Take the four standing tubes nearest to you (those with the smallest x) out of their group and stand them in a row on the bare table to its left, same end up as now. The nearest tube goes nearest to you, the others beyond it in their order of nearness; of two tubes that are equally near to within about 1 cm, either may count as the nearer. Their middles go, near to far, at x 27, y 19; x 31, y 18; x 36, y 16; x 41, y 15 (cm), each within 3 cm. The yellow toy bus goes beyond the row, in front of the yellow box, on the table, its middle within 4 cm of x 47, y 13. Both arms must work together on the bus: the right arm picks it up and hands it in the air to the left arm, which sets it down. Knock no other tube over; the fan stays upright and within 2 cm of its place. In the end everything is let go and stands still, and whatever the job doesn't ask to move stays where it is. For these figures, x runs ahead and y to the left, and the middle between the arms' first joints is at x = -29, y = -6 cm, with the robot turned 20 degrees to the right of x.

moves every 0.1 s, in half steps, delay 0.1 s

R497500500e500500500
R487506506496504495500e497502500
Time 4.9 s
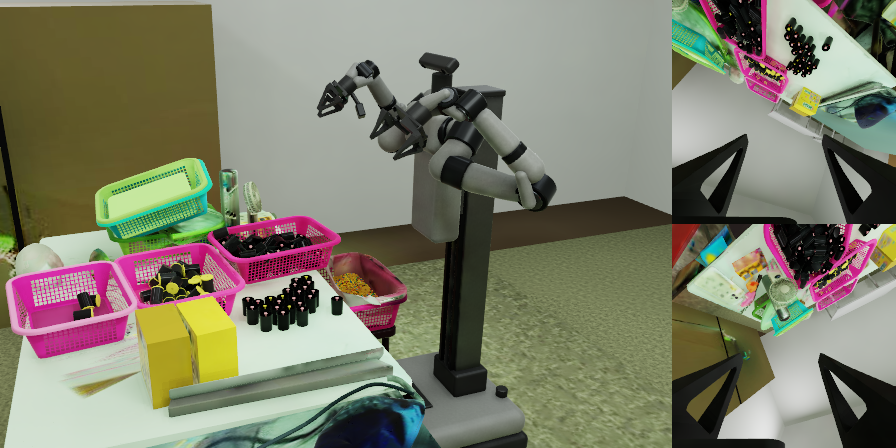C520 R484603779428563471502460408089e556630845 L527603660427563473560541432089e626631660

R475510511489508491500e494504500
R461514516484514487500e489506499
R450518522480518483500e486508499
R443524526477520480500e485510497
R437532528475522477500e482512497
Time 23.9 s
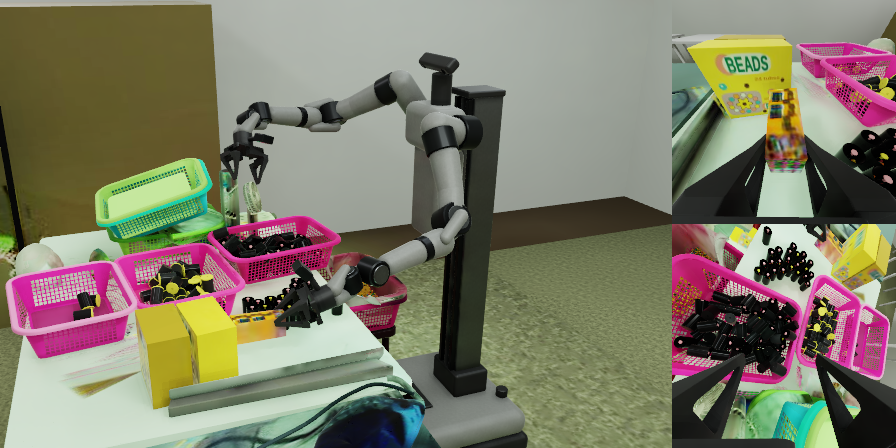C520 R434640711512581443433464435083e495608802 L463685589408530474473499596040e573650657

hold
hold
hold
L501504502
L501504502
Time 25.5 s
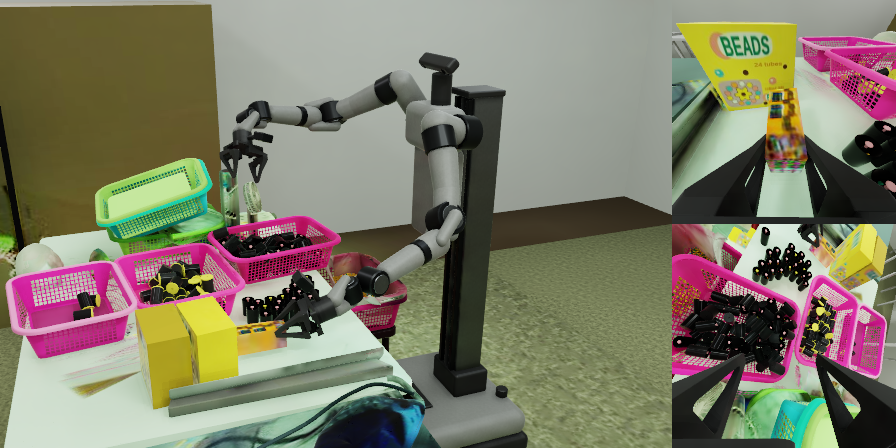C520 R434639711511581442433463435083e495608802 L463692588408531474472499596040e569650659

L497514500
L497512500
L500506500503500500533
L500502500502500499532
L500500500500500500523
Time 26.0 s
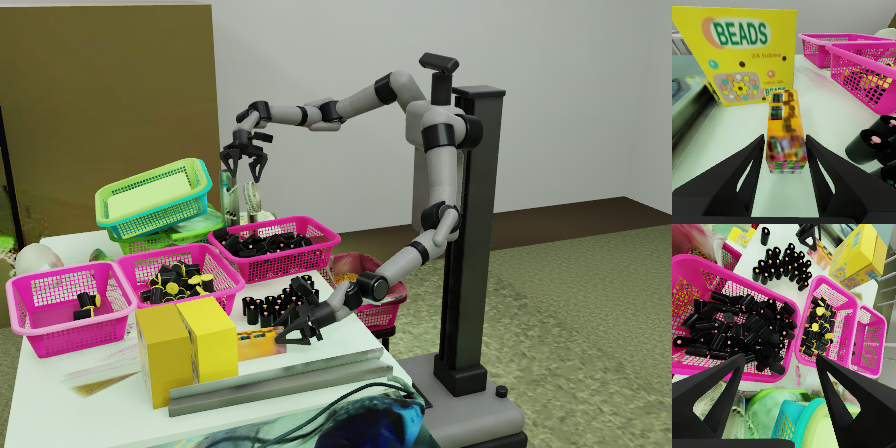C520 R434639711511581442433463435083e495608802 L462695588408531474472499596067e566649659

L500498497500500500505
hold
hold
hold
hold
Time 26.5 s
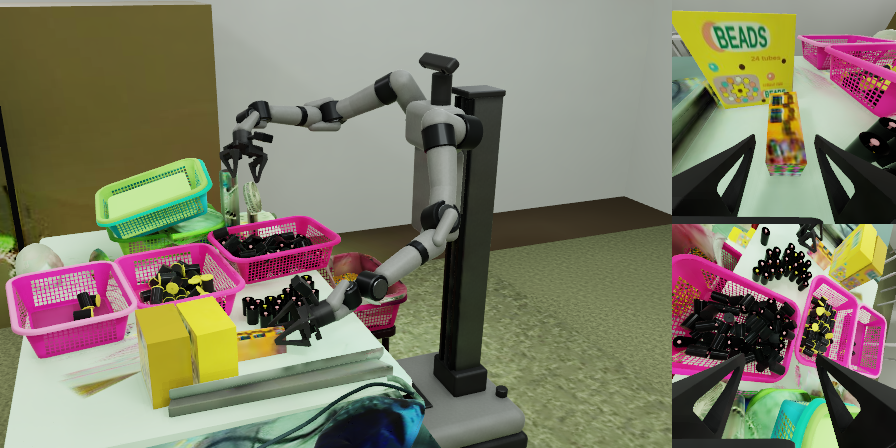C520 R434639711511581442433463435083e495608802 L462694588408530474473499596071e569650659

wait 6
L518484506
L535466510
L552446508499498493500
L561440503500496484500
L555422518499508474500
L549414529498516467500
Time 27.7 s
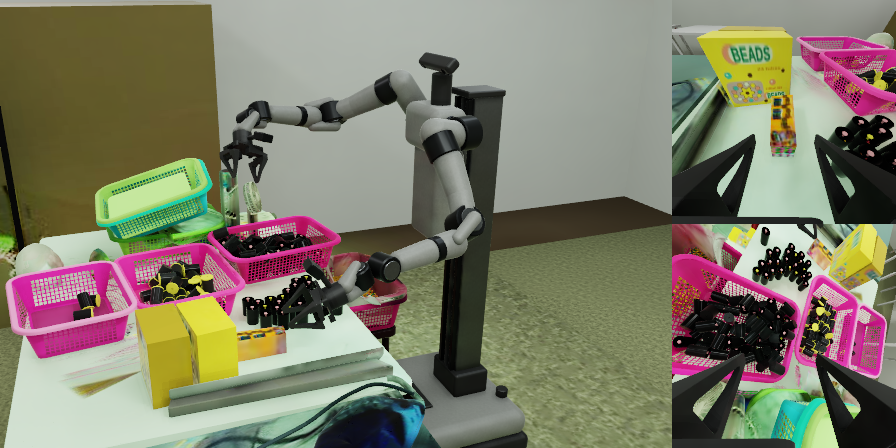C520 R434639711511581442433463435083e495608802 L472682592411539477474498597071e584649655

L534434542494530468500
L517462557492542472500
L511494570493550474500
L508502570495552476500
L504496565492550478500
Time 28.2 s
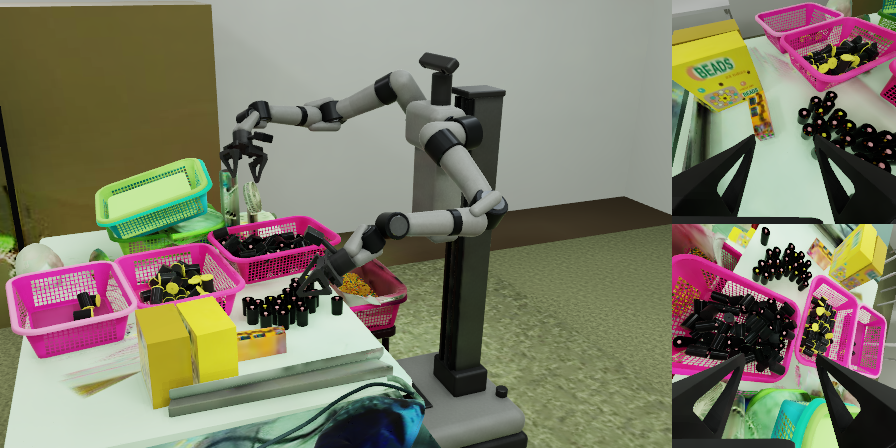C520 R434639711511581442433463435083e495608802 L478674606420560506510504599071e592636646

L499484559489550481500
L497480561487552482500
L498482562488552484500
L499484559487550485500
L500488558487550485500
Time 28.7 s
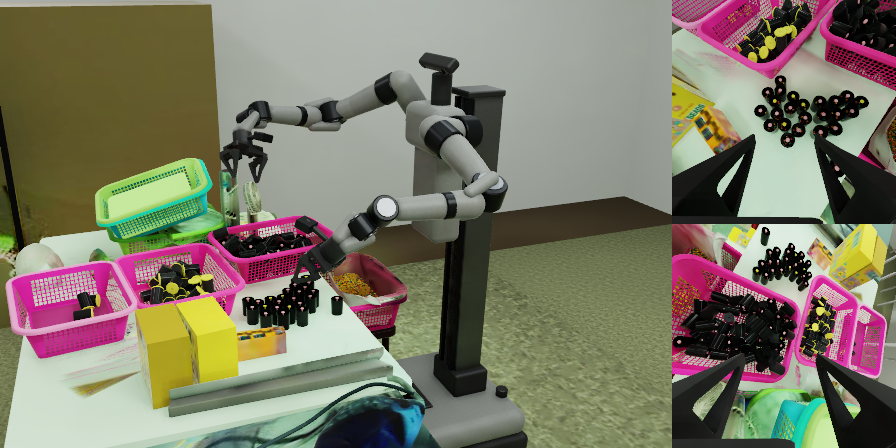C520 R434639711511581442433463435083e495608802 L478672623440573533553506584071e589624641

L500488558485550486495
L497486558484548487495
L494488563484550490490
L494490566485552492490
L494492566483552493490
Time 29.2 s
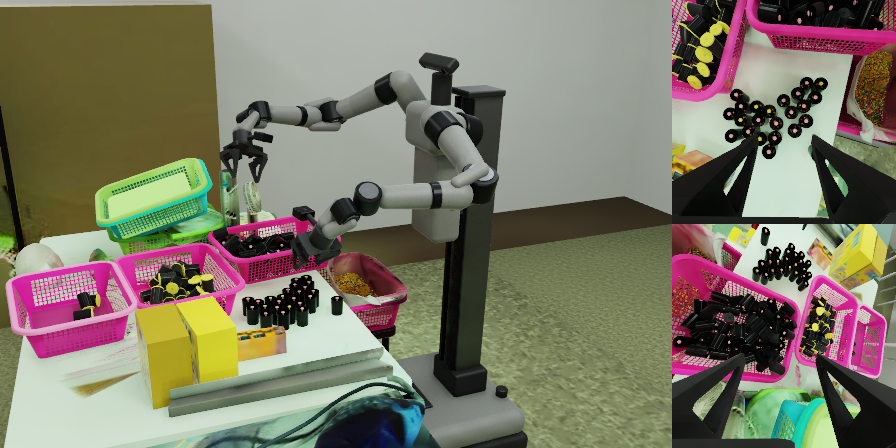C520 R434639711511581442433463435083e495608802 L479671638468585543585506552058e583619641

L495494565482550494493
L497494566480550496500
L495494568480552496500
L493492572480552499500
L493492572480552501500e467478505
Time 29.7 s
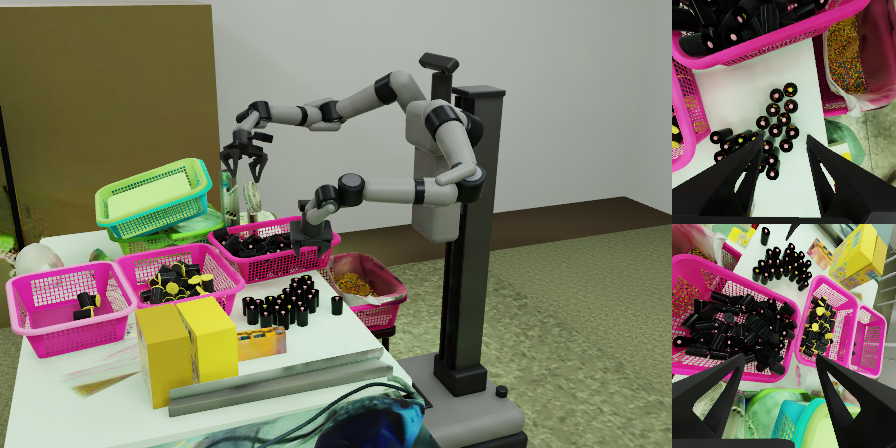C520 R434639711511581442433463435083e495608802 L480672652491593536599505511051e576618642

L496492569479552500500e466470506
L492488565479552500500
L490490556479550500500
L494502561479550500500e459480514
L498534547487534500500e468484512
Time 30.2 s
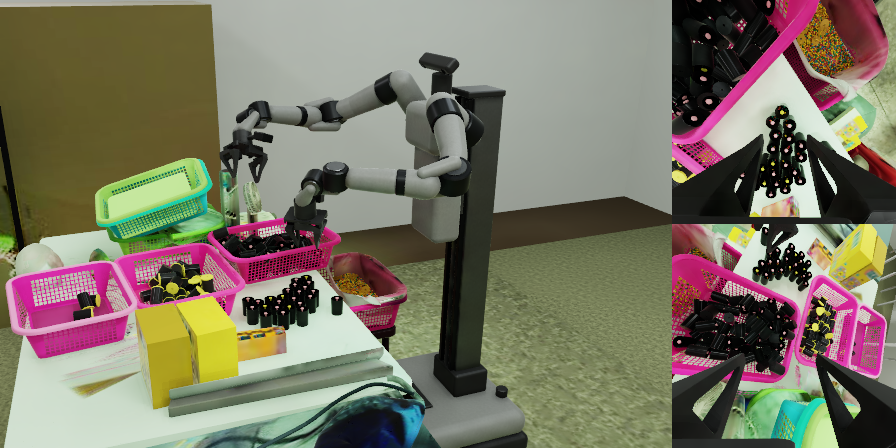C520 R434639711511581442433463435083e495608802 L481673668507598519594500466051e568616644

L491550523494518502500
L489550502
L498548507
L500540513e491496505
L498532507e490488504
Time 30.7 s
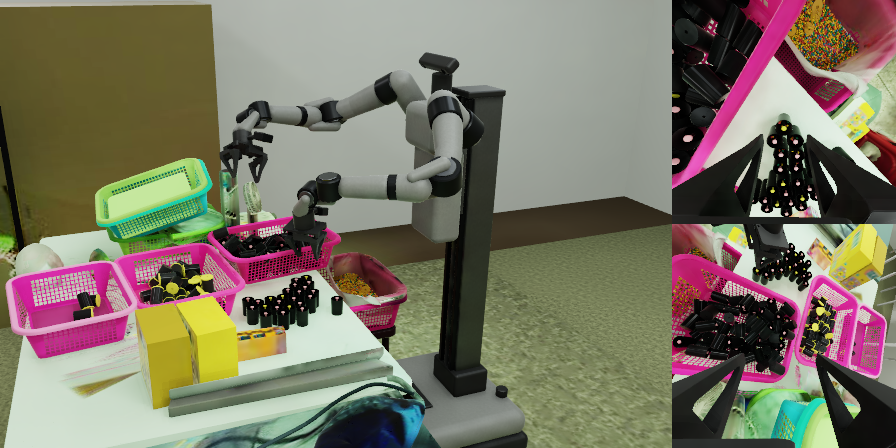C520 R434639711511581442433463435083e495608802 L480685670508598515591499459051e564617646

L493516504
L487502506
L491502508
L495502504
L495500504
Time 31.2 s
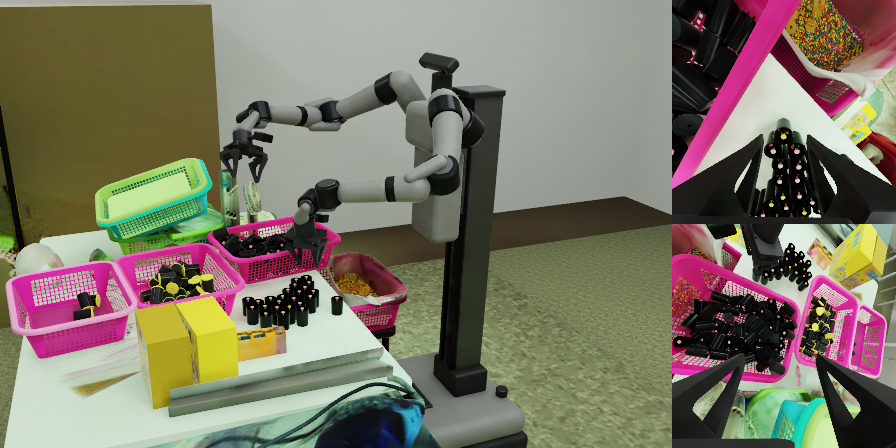C520 R434639711511581442433463435083e495608802 L480687670508598515591499459051e563616647

L497500505
L497500505
L495500504
L495500504
L498500504
Le497492500
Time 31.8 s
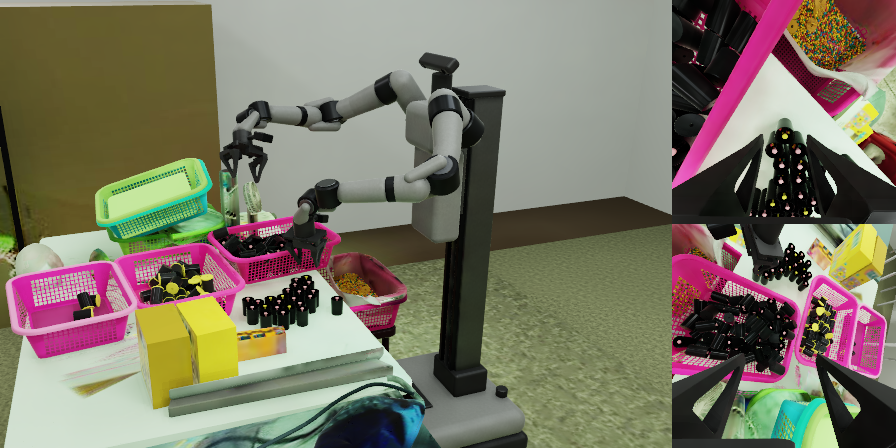C520 R434639711511581442433463435083e495608802 L480687671507599515591500458051e563616647

hold
hold
hold
hold
L500512497
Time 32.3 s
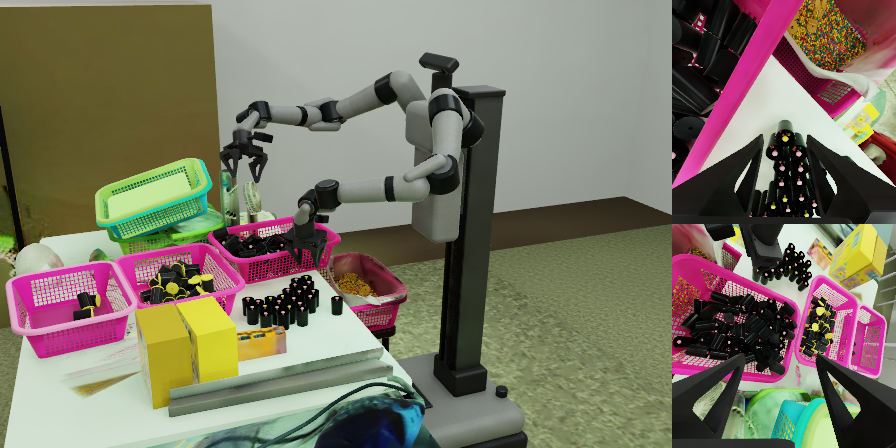C520 R434639711511581442433463435083e495608802 L480688671508599515591500458051e563616647

L500528497
L500538500
L502540506
L501530507
L501524504
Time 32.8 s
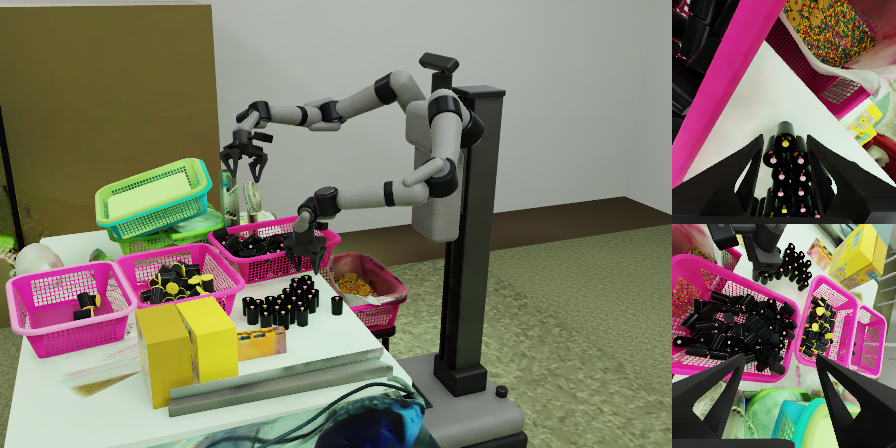C520 R434639711511581442433463435083e495608802 L479694670507599515591500459051e562618648

L501522504e493498504
L503522503e493496504
L499514498
L491504492
L488500489
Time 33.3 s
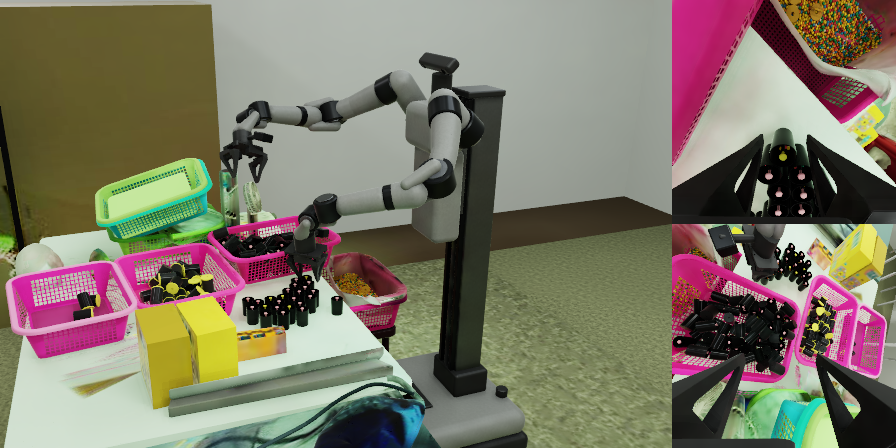C520 R434639711511581442433463435083e495608802 L480698670508598516591499458051e561619649

L491502487
L495500494
hold
L498500501498500501495
L498500501500500500495
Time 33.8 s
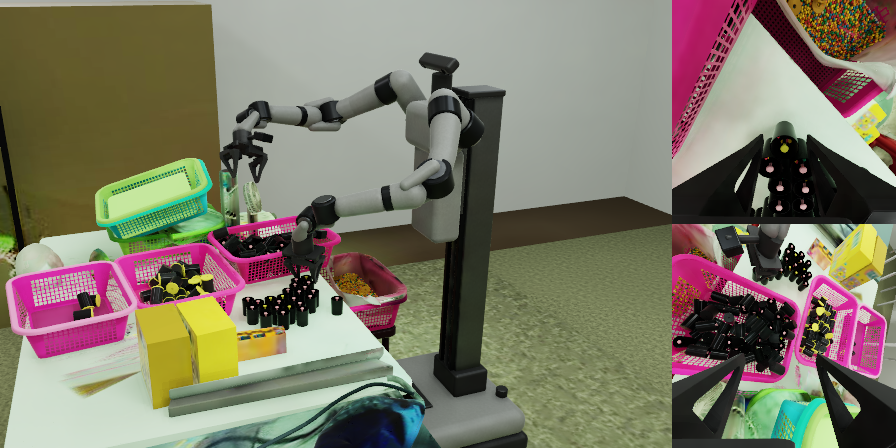C520 R434639711511581442433463435083e495608802 L479698668508598516591500459049e560619649

L498500501500500500492
L500500503500500500492
L498500501500500500492
L500500500500500500492
L500500500500500500492
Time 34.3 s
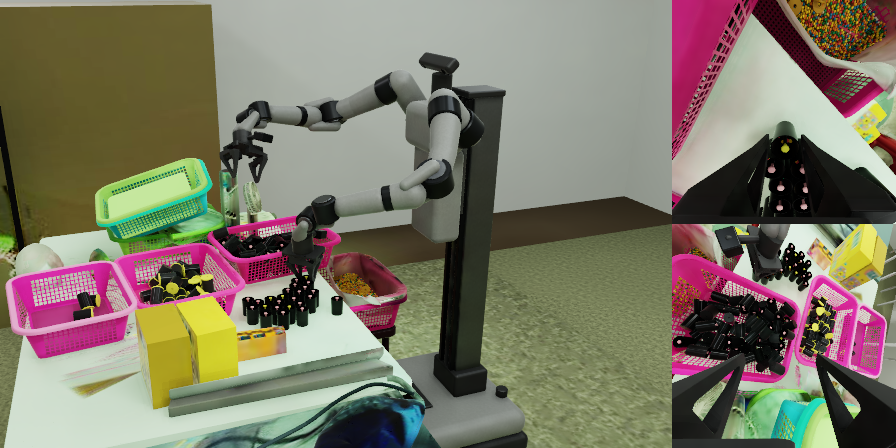C520 R434639711511581442433463435083e495608802 L478698668507598516591500459034e560619649

L500500500500500500492
L500500500500500500492
L500500500500500500492
L500500500500500500495
L500500500500500500495
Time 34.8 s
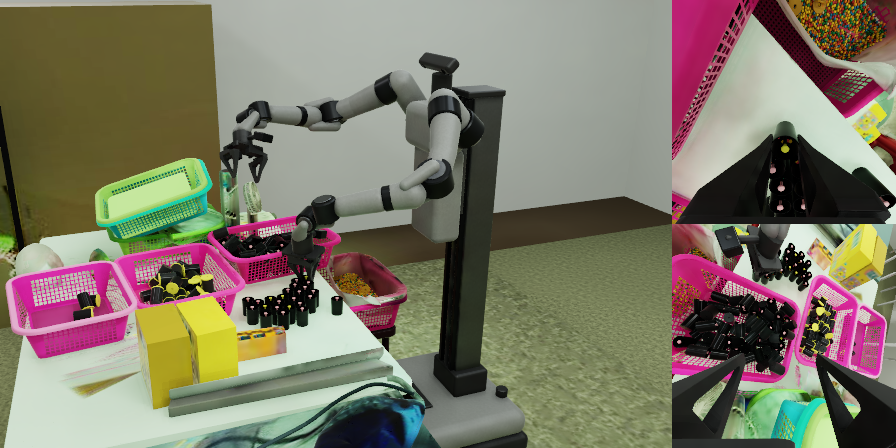C520 R434639711511581442433463435083e495608802 L478698668507598516591500459028e560619649

L500500500500500500506
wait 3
L503488503
L504476507
L504460507
L508456501
